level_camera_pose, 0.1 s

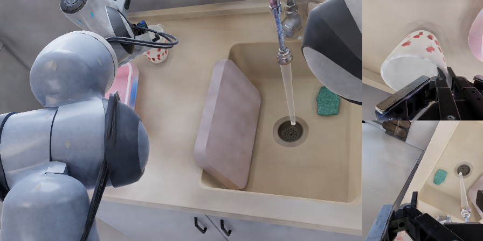R 138 534 406, 12 97 20, -96 16 -22, 82. L -383 777 770, -1 91 41, -94 13 -31, 9. Camera 856, -26 81 52, 95 31 0
R534633351512597520404516478082 L404694443499591541406513469009

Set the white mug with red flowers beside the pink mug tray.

R524637354517598512404519480076 L404696446501590544406515470042
